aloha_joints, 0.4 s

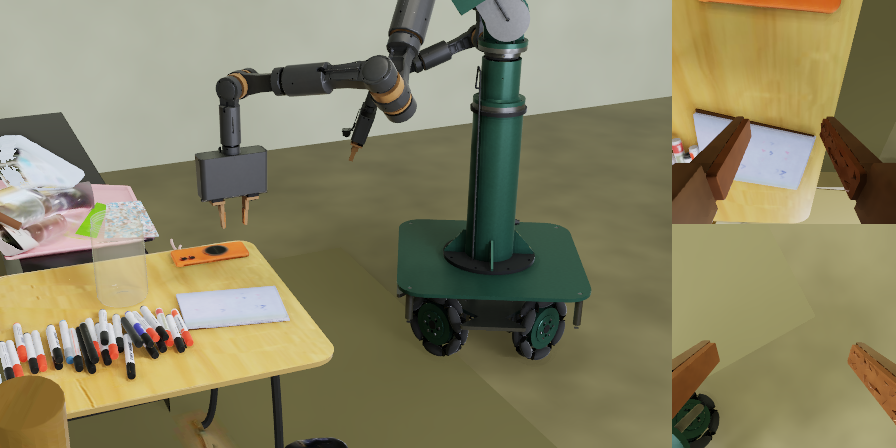R joints 116 -88 73 77 -10 -52 -156, 402 -429 -64, 32 -3 -95, -4 -100 2, 72. L joints -141 -47 123 -85 -45 80 41, 589 614 131, 0 1 -100, -88 -48 -1, 39. Base. Camera 238 2415 887, 7 -92 -39, -100 -8 0
[-2.463, -0.819, 2.141, -1.483, -0.792, 1.397, 0.722, 0.54, 2.024, -1.542, 1.279, 1.347, -0.175, -0.899, -2.731, 1.00, 0.000, 0.000, 0.000]

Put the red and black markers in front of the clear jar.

[-2.463, -0.819, 2.141, -1.482, -0.792, 1.397, 0.722, 0.53, 2.024, -1.542, 1.279, 1.347, -0.175, -0.899, -2.731, 1.00, 0.002, 0.020, 0.000]
